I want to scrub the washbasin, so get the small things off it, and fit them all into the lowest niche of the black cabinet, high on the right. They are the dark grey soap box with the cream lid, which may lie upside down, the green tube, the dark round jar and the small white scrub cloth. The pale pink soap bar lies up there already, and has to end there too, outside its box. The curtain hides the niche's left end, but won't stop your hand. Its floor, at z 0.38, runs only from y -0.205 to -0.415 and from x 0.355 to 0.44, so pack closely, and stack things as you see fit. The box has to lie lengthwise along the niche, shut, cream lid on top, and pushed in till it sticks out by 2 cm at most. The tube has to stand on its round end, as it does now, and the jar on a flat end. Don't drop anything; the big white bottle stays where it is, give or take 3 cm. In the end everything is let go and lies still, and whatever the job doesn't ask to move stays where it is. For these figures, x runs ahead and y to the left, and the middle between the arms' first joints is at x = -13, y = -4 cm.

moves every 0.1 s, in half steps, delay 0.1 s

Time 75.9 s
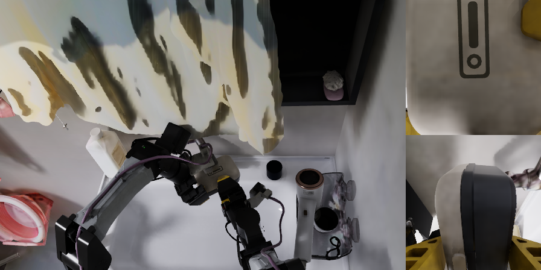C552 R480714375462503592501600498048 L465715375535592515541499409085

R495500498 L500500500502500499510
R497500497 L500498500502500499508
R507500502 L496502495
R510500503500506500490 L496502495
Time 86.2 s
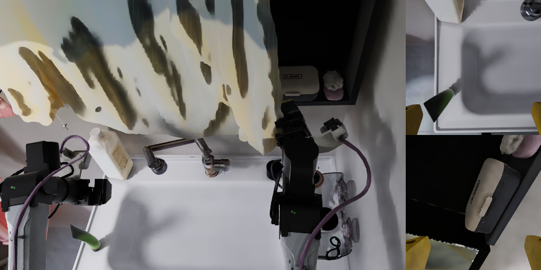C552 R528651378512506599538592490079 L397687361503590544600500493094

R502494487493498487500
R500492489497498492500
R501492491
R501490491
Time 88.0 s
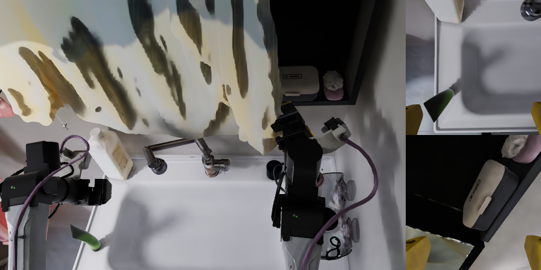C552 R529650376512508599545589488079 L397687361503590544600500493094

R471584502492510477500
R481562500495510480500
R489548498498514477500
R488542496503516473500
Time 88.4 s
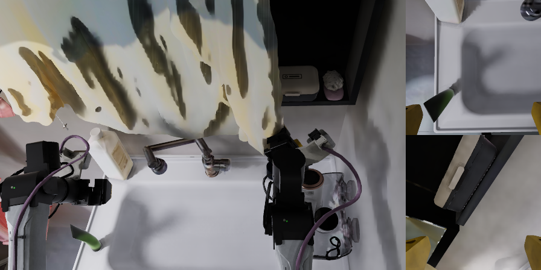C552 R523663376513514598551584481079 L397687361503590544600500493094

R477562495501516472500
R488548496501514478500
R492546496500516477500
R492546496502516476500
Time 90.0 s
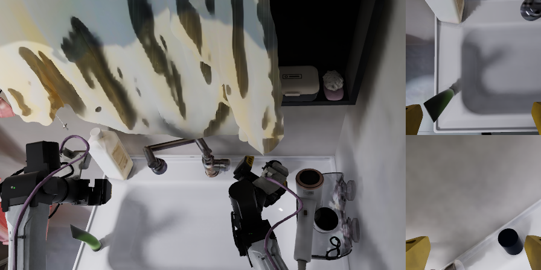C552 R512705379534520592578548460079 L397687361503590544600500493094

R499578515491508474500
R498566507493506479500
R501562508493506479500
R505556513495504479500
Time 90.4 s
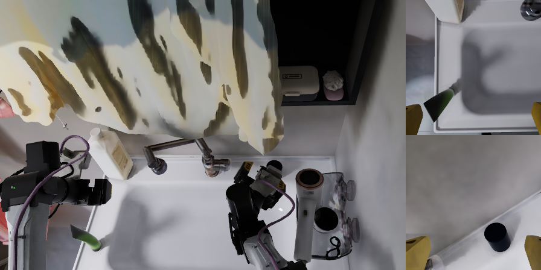C552 R511716382538522590582536456079 L397687361503590544600500493094

R505574520491504474500
R504562511491504480500
R510560511491504480500
R516556515493504479500
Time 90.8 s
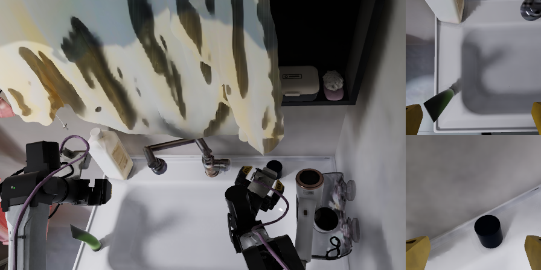C552 R511727385541524588585524454079 L397687361503590544600500493094

R518570521489504476500
R517556517491504480500
R517536519497504484500
R516518522502504489500
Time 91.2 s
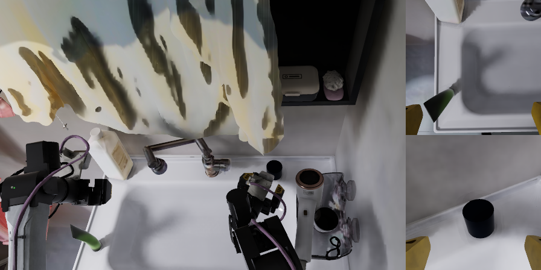C552 R512739387543527586588510453079 L397687361503590544600500493094

R516520522500504489500
R514526516499502490500
R513522512499502490500
R510518511499502492500
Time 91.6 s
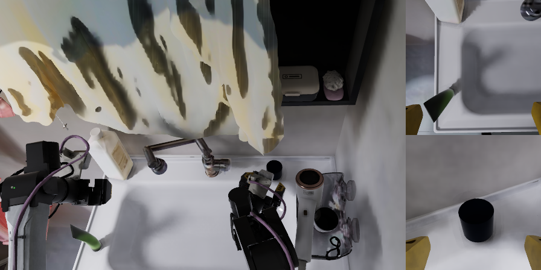C552 R514743390545526586588505453079 L397687361503590544600500493094

R508516510500502494500
R508516510498502494500
R510518509
R511520507498502494500
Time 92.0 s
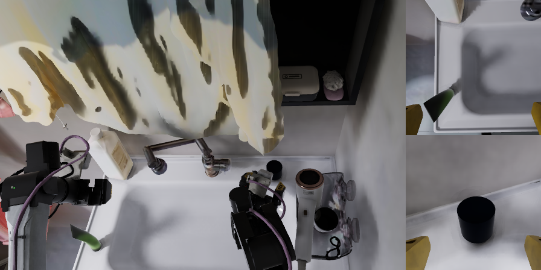C552 R514745392545526585588501453079 L397687361503590544600500493094

R510516505
R507510502
R505504502
R504502501
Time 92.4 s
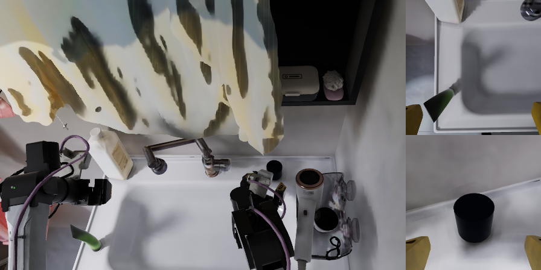C552 R515747393546526585588498453079 L397687361503590544600500493094

R504504501
R504506501
R504506501
R502506499
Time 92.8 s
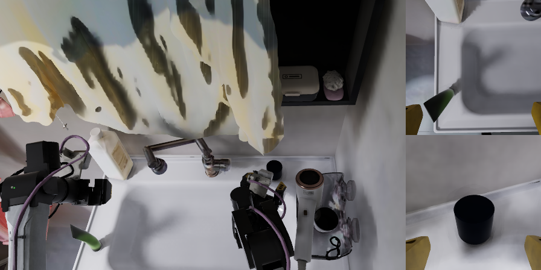C552 R515747393546525585588499453079 L397687361503590544600500493094

hold
hold
hold
R512516523
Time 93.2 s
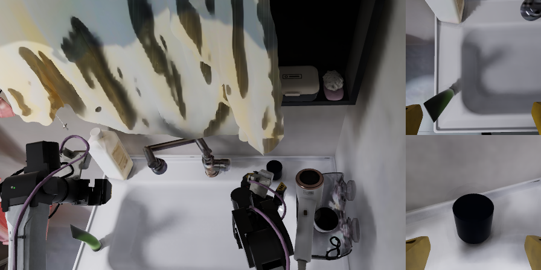C552 R515747393546525585588499453079 L397687361503590544600500493094

R523530547
R520528544
R519532546
R516530552
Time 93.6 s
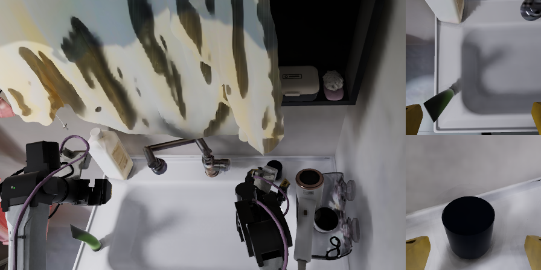C552 R520752399549525584587499450079 L397687361503590544600500493094

R510524545500494500500
R511520536
R509512531
R503506527498494501494
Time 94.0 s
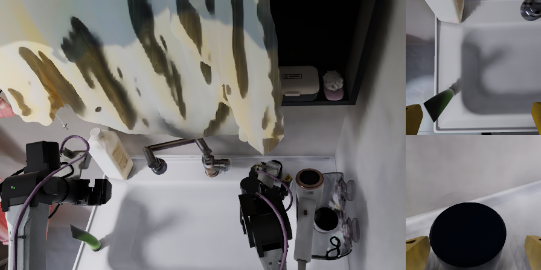C552 R522755405548525584587499450079 L397687361503590544600500493094

R501508515498494501494
R496512501494496500488
R493514498494496500488
R493512498494496500488
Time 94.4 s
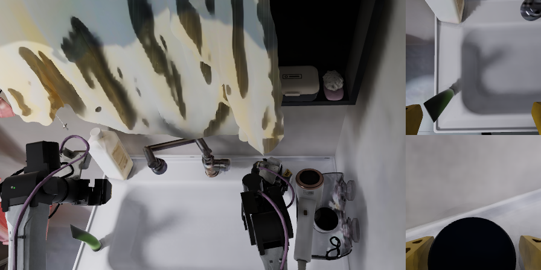C552 R523755408548524585587500451067 L397687361503590544600500493094

R493512498494496500488
R495512498494496500488
R497510497496498499488
R499508496496500499488
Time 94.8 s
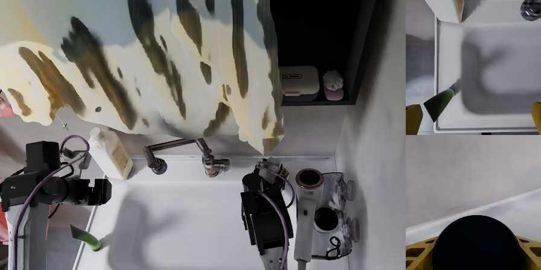C552 R523755408547524585588500452052 L397687361503590544600500493094

R499508496496500499494
R499508496496500499494
R495470491496500499494
R490434484496498499504
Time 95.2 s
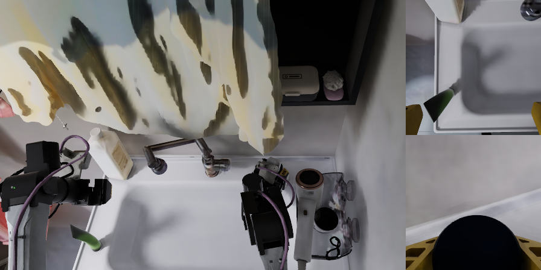C552 R523755408547525585588500452051 L397687361503590544600500493094

R488396472
R484358467504496501500
R479334465511492502500
R479336459511490502500
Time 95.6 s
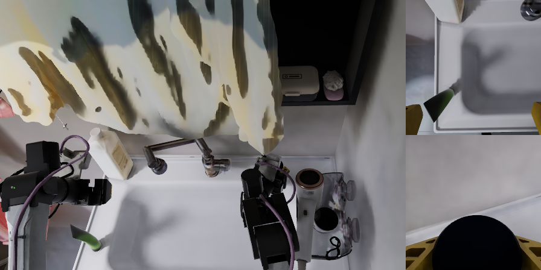C552 R522744404546529584588497453051 L397687361503590544600500493094

R481348454507490502500
R482358449504488499500
R484362448502484499500
R486364448502482499500
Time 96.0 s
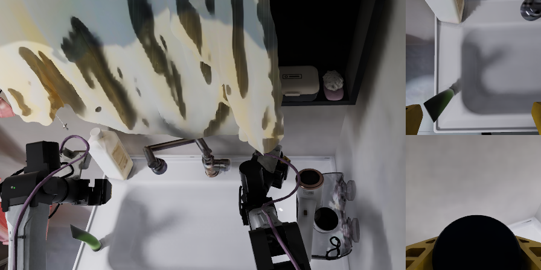C552 R521720398542526587590499457051 L397687361503590544600500493094

R491364452500478500500
R495358457502474499500
R502344465504468501500
R509336467506464500500
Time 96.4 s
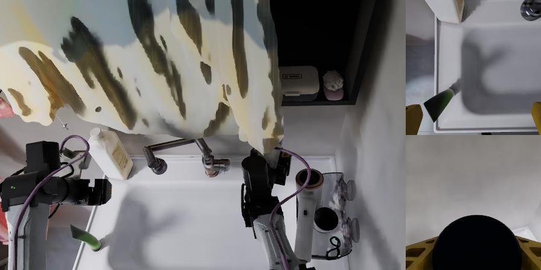C552 R519702391532529590595498468051 L397687361503590544600500493094

R511336471506456500500
R508340474506450500500
R503344480504446501500
R497344484504442501500
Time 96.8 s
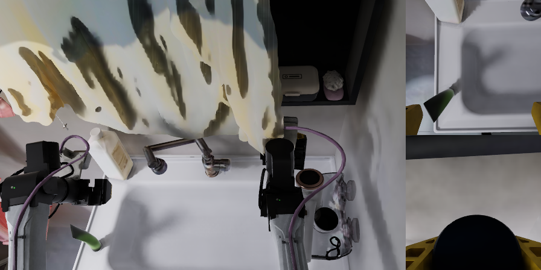C552 R526679388516528594599500483051 L397687361503590544600500493094

R490344495506444500500
R487354507504444499500
R486370515500448500500
R488374519500452500500
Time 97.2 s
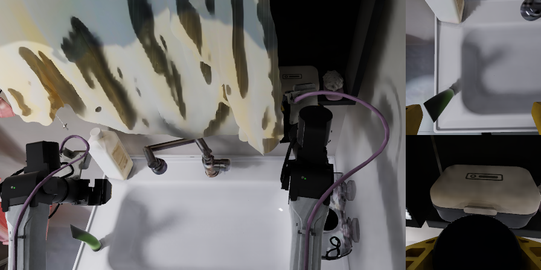C552 R530654389495526596600500505051 L397687361503590544600500493094

R483414506500466500500
R478456491500476500500
R476492479498486501500
R484490485502492499500
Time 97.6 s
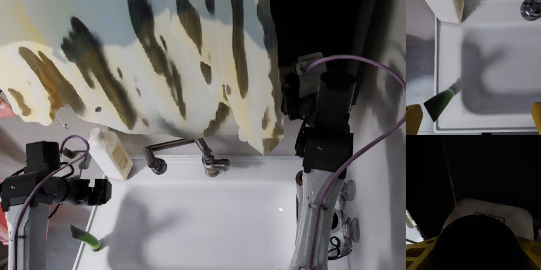C552 R530642393481528594598502520051 L397687361503590544600500493094

R490478489508496497500
R493472492509496497500
R495472491509498497500
R495472493509498497500
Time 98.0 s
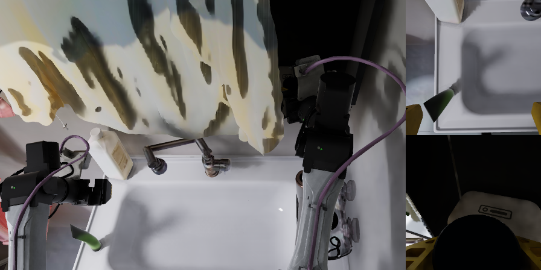C552 R529644392478530593597503522051 L397687361503590544600500493094

R497472492509500497500
R497474492509500497500
R498474494509500497500
R498478494508500499500
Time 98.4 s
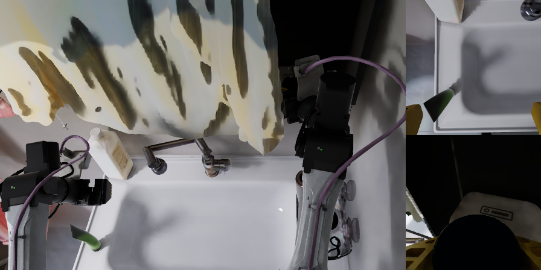C552 R528643392478529593597502523051 L397687361503590544600500493094

R499484498
R500494500
hold
R501504502
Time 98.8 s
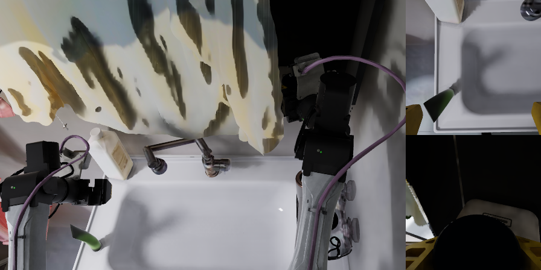C552 R528640391478525594597500523051 L397687361503590544600500493094

R501506502
R501506502
R501506502
R501506502
R501506502
R501506502
R501506502
R494504530
R487502560
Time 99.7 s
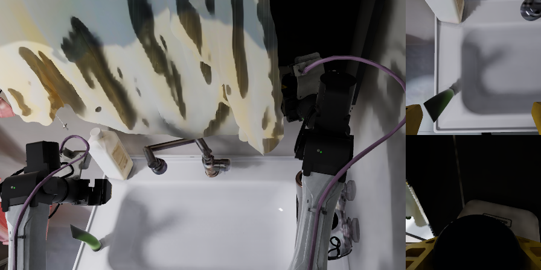C552 R528640391478525594597500523051 L397687361503590544600500493094

R489504565
R487520577496502501500
R490530574492504503500
R491522571496506501500
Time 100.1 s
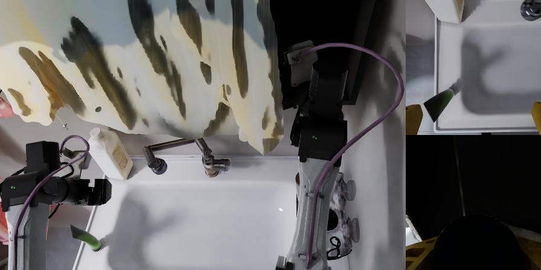C552 R525638400476522594597500525051 L397687361503590544600500493094

R492522562496506499500
R495528551494506500500
R496528544494504500500
R499530534492504501500
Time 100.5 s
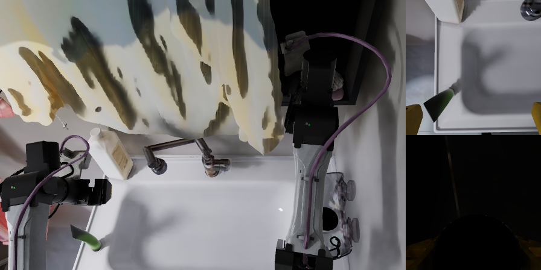C552 R524638408476521595597499525051 L397687361503590544600500493094

R500536523492504501500
R500540517492504501500
R498544513491504499500
R498530507
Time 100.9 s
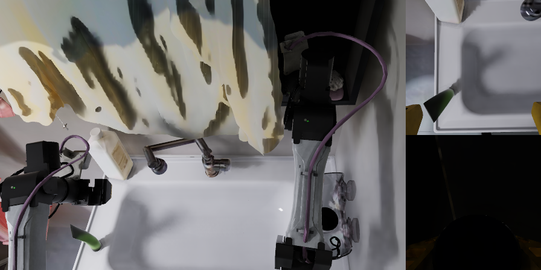C552 R524643411476524594597501524051 L397687361503590544600500493094

R495508498
R496508495
R497508497499502498514
R496508501499502498514
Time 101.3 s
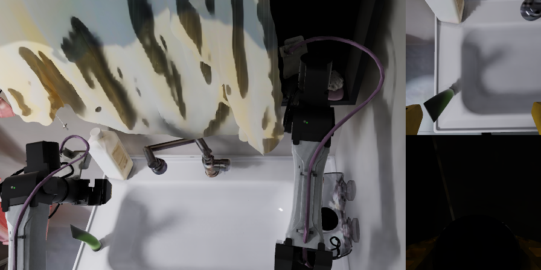C552 R524645411477524594597501524053 L397687361503590544600500493094

R496508501497502499510
R498510501
R497510499
R497510499
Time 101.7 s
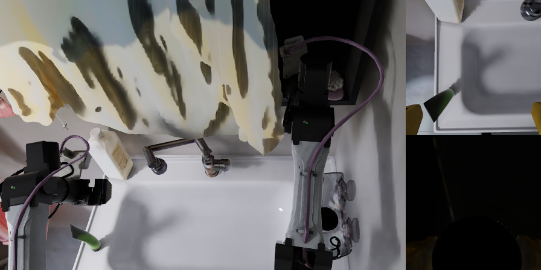C552 R524645412477523594597501524064 L397687361503590544600500493094

R497508499
R499508498
R500506500
R502506499
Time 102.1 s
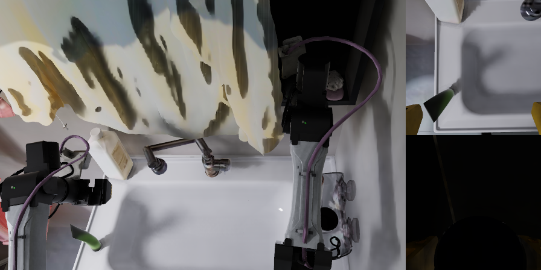C552 R524645412477523595597500523064 L397687361503590544600500493094

R499506498
R499504498
hold
hold
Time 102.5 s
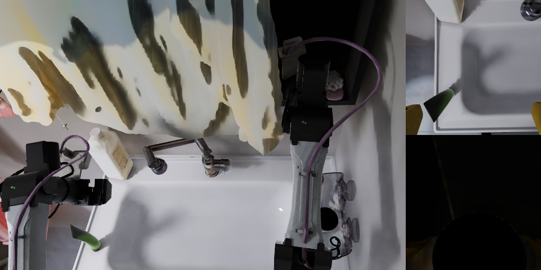C552 R524646412478525594597501523064 L397687361503590544600500493094

hold
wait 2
R511492473
R521488446
R523484445
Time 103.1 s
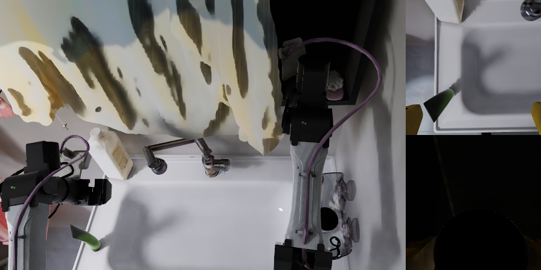C552 R524646410478526594597501523064 L397687361503590544600500493094

R527476433
R526480431
R521498446
R498516452500492500500
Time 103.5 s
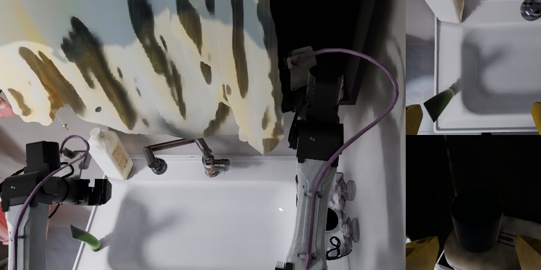C552 R527642398479524595598501521064 L397687361503590544600500493094

R469536456500486500500
R457550456501484502500
R447538459508482499505
R438524463514480497505
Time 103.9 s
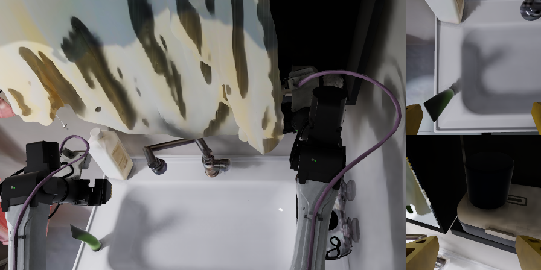C552 R524650389476529593597503524065 L397687361503590544600500493094

R435522466515480499500
R455508480514486497500
R456514484512486498500
R452522485513486500500
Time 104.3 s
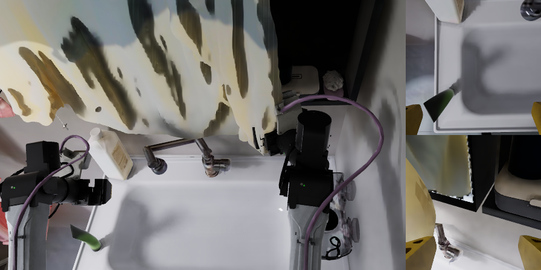C552 R515656382469527591595503532069 L397687361503590544600500493094

R439540477511486500500
R455524486509490501500
R455516488511492500500
R457518492511494500500
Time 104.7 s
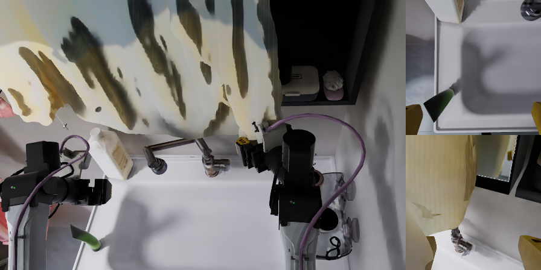C552 R506663377462526589592502539069 L397687361503590544600500493094

R443538484509492501500
R461526493507494502500
R464524494509496501500
R460524495509498501500
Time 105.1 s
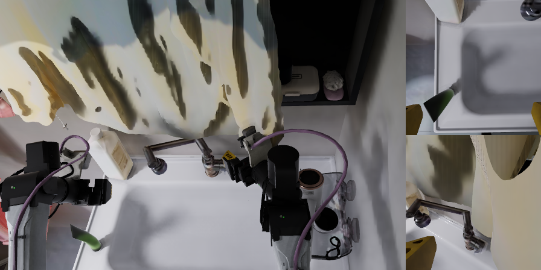C552 R497670373457525587590501544069 L397687361503590544600500493094

R442540487507496502500
R459524493508498504500
R463522498508500504500
R461524499510500503500
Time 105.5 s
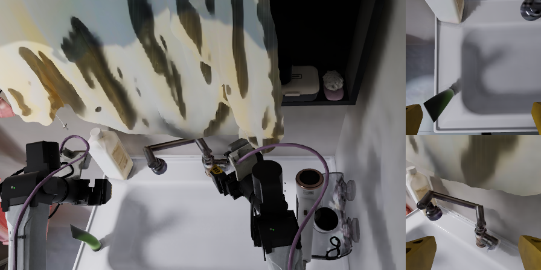C552 R488677369453525585587501549069 L397687361503590544600500493094

R444538490508496504500
R460526495508498504500
R463522498508500504500
R459520498510502505500
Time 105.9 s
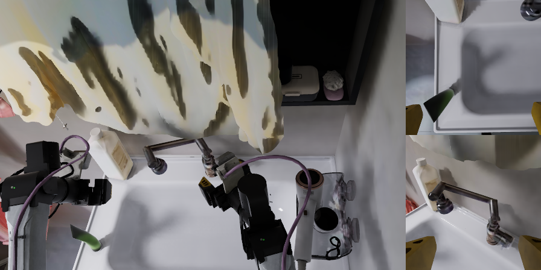C552 R480684365449525582585501552069 L397687361503590544600500493094

R444534490510498505500
R461524497508500506500
R464522500508502506500
R458520500511502507500
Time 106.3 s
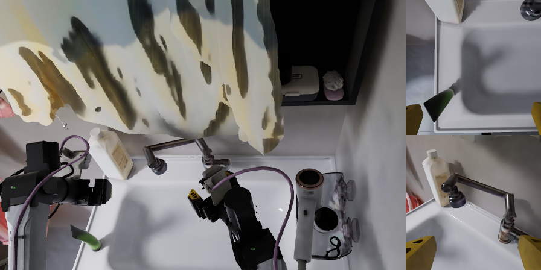C552 R472691362446524581583500556069 L397687361503590544600500493094

R440536494508498506500
R458530500506500504500
R459530504504502505500
R456530501506502506500
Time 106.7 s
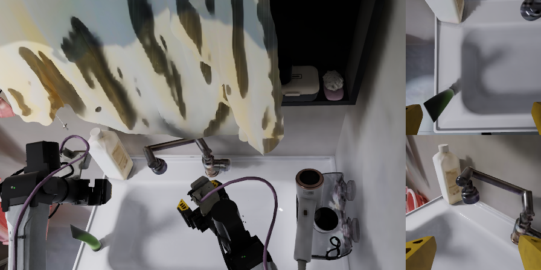C552 R463698359443523579581499559069 L397687361503590544600500493094

R440542494506498506500
R457536498504500505500
R458530500505502507500
R453524500507502508500
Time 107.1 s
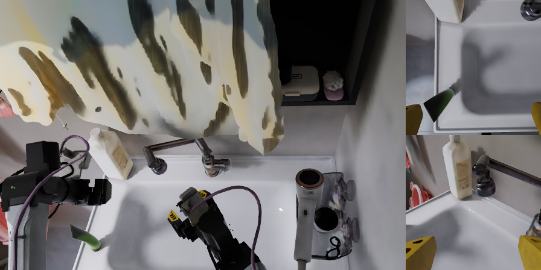C552 R455705356440524577579499562069 L397687361503590544600500493094

R438538492507498508500
R457532498505500507500
R455528499507500508500
R449522499508500510500
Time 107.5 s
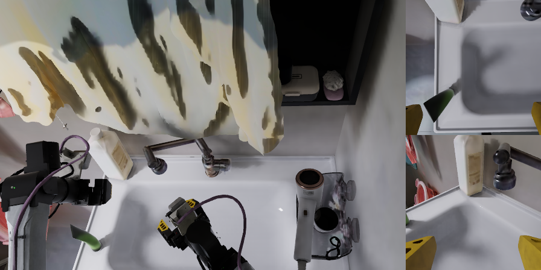C552 R446712353438524575577499564069 L397687361503590544600500493094

R433532492508496510500
R452528496505498507500
R453524498505500509500
R444520499506500511500
